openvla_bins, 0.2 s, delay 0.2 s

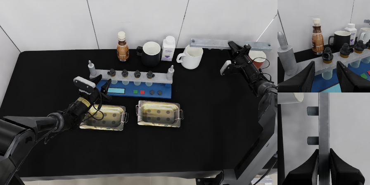R 401 -203 827, -31 -84 45, 0 -48 -88, 17. L -140 -52 773, 45 -68 58, 89 41 -20, 39. Camera 755, 2 -49 -87

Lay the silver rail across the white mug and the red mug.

128 128 128 128 128 128 0 128 128 128 128 128 128 98
